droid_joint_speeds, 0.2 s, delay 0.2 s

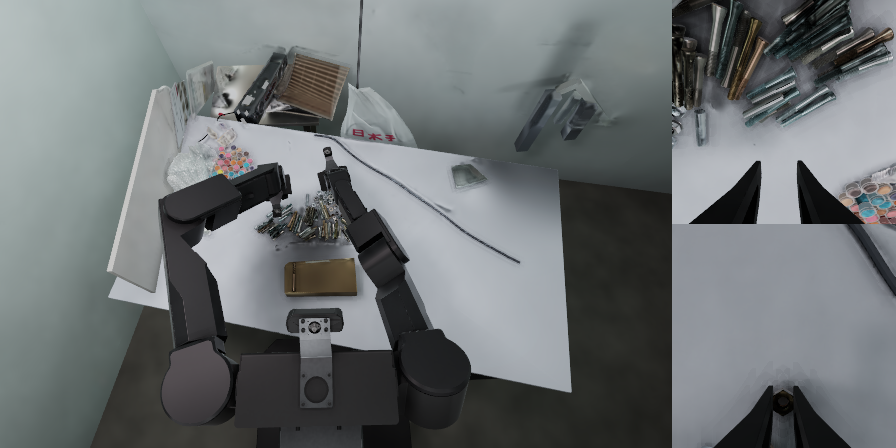R joints -55 -7 36 -26 -26 -7 42, 682 -23 24, 57 14 -81, 26 -97 1, 14. L joints 85 -18 -114 63 -53 -46 48, 570 150 90, 8 2 -100, -13 99 0, 25. Camera -5 -43 1144, 41 1 -91, -3 -100 -2

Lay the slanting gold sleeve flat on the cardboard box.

[0.01, 0.01, 0.00, -0.04, 0.01, -0.01, -0.02, 0.68, 0.00, 0.00, 0.00, 0.00, 0.00, 0.00, 0.00, 0.76]
